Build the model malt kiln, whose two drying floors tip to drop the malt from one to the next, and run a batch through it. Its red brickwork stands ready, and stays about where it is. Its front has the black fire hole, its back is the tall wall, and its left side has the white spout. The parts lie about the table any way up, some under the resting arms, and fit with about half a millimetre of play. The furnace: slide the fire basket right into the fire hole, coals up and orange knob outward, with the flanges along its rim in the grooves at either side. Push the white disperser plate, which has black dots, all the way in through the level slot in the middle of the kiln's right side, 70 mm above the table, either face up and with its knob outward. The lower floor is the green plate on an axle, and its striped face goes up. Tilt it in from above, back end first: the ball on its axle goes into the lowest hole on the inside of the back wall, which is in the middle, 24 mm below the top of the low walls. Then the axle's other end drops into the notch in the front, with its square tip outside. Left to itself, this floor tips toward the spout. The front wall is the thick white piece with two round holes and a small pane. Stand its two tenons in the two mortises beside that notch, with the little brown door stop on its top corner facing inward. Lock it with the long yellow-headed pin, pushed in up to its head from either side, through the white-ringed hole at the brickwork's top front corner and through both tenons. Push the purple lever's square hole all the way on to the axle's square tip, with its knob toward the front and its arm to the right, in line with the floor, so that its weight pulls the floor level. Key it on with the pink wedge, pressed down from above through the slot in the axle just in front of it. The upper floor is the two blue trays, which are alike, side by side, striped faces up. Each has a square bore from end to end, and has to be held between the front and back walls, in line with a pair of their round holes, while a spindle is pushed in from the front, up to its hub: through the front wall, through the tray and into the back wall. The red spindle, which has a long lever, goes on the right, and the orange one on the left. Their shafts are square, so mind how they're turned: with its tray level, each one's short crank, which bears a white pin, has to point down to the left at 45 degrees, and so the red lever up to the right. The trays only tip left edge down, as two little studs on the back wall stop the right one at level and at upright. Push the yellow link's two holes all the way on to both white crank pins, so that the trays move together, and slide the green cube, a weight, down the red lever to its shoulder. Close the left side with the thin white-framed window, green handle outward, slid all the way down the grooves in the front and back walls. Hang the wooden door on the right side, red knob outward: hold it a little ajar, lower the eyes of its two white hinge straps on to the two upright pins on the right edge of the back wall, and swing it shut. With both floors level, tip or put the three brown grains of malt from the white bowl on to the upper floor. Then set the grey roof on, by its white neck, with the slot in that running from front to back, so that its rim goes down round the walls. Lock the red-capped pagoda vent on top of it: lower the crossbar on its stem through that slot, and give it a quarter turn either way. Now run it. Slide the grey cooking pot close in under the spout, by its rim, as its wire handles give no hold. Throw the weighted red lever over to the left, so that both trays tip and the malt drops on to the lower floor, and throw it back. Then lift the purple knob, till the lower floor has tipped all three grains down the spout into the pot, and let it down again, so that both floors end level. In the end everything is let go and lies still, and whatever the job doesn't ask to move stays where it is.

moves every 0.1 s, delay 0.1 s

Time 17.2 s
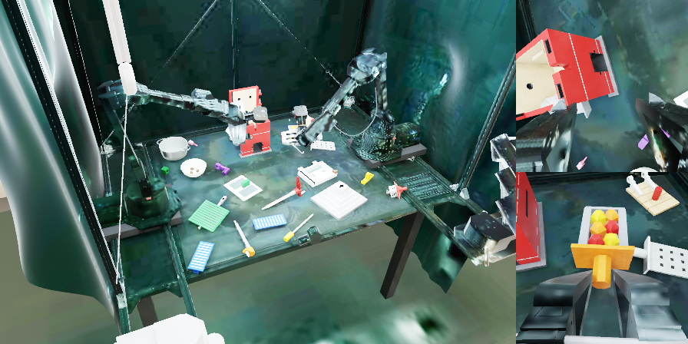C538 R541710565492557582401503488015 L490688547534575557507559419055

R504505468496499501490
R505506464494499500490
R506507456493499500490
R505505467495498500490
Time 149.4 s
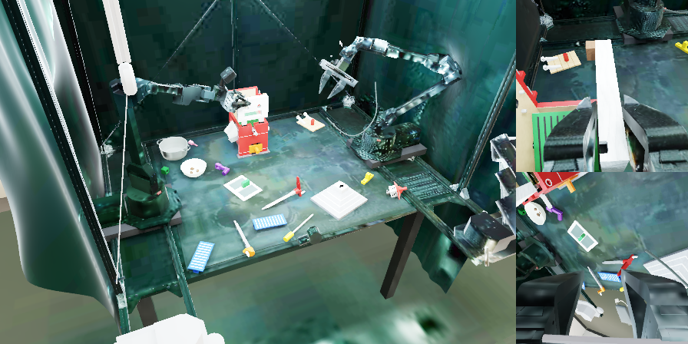C538 R562663571448581473415451519033 L492675577588536531532503405018

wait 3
L500499499499500501490
L499497498497501503490
L499496497498501503490
L500495498
L500497499
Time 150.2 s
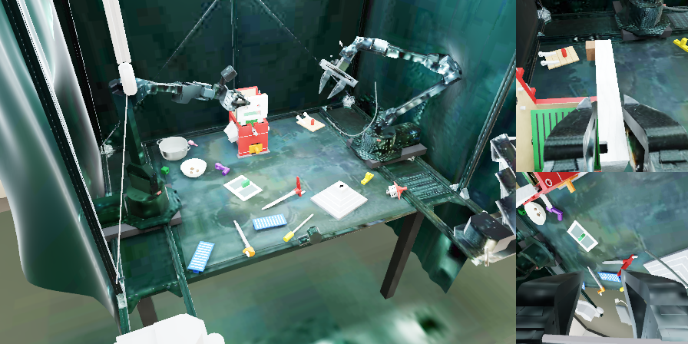C538 R562663571448581473415451519033 L492675576587540530532501405018

hold
hold
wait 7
L501501499500500498490
L501503499500500497490
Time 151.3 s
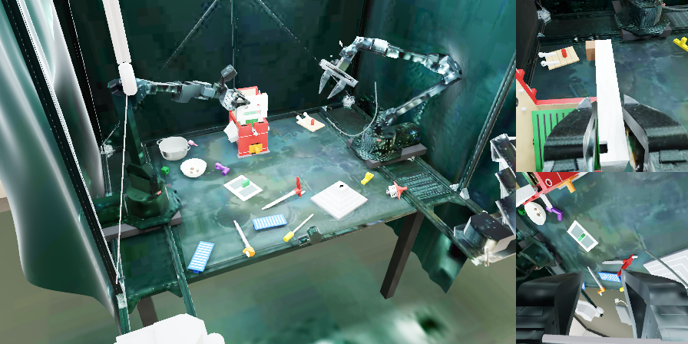C538 R562663571448581473415451519033 L492674576587539530532501405018

L500504499
L499506499
L498507499
L498507499
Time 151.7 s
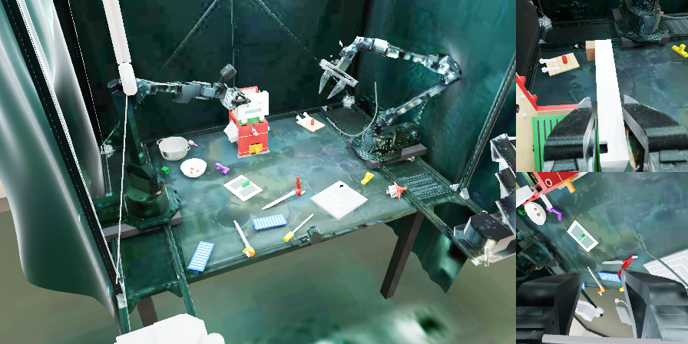C538 R562663571448581473415451519033 L493673576588536530532501405018

L499508499
L499507499
L499505501
L499504501
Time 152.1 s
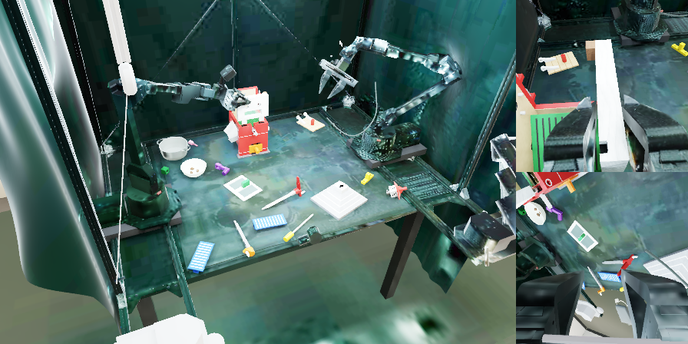C538 R562663571448581473415451519033 L492674576588537530532501405018

L499503501
L499502501
hold
hold
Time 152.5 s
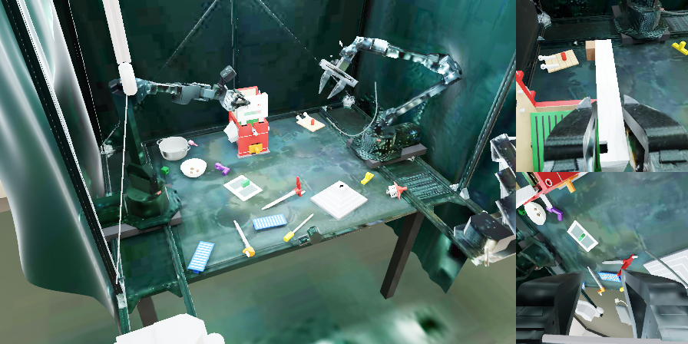C538 R562663571448581473415451519033 L492674576588537530532501405018

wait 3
L500500499
hold
hold
L500500499
L500502499
L500503499
L500503500
L500503500
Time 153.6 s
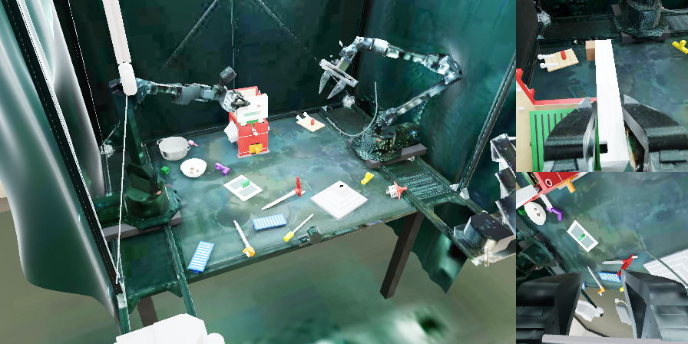C538 R562663571448581473415451519033 L492675576588537530532501405018

L500503500
L500507500
L500509500
L499510500
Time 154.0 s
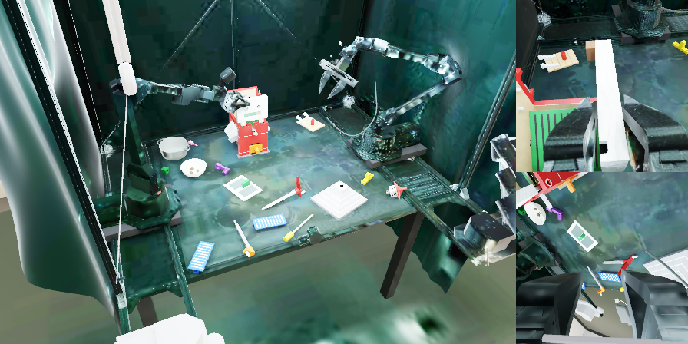C538 R562663571448581473415451519033 L492676576588536530532501405018

L499512500
L499513500
L499512500
L499509500
